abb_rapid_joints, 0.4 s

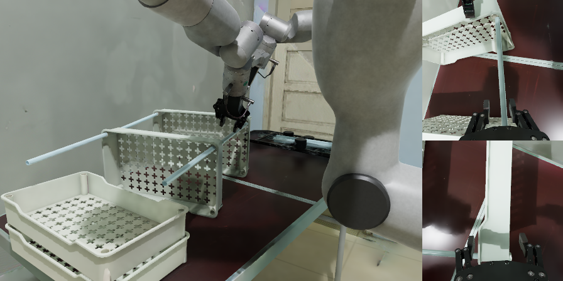R joints 12 81 -20 -120 112 56 -38, 395 -316 233, 42 9 -90, 23 -97 1, 70. L joints -90 21 112 -118 -78 37 23, 328 -109 218, 33 -55 -76, -93 -9 -34, 31. Camera -20 687 411, 43 -86 -26, -89 -45 0
T_ROB_R: MoveAbsJ [11.6,80.9,-20.2,-120.0,111.9,55.5,-37.8], vmax, fine, tool0;
T_ROB_R: g_MoveTo 69.6;
T_ROB_L: MoveAbsJ [-89.8,20.6,112.5,-117.6,-77.6,36.6,23.2], vmax, fine, tool0;
T_ROB_L: g_MoveTo 31.3;

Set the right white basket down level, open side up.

T_ROB_R: MoveAbsJ [11.6,80.3,-19.9,-119.5,111.0,55.5,-37.2], vmax, fine, tool0;
T_ROB_R: g_MoveTo 70.6;
T_ROB_L: MoveAbsJ [-89.8,20.6,112.5,-117.6,-77.5,36.5,22.8], vmax, fine, tool0;
T_ROB_L: g_MoveTo 31.6;
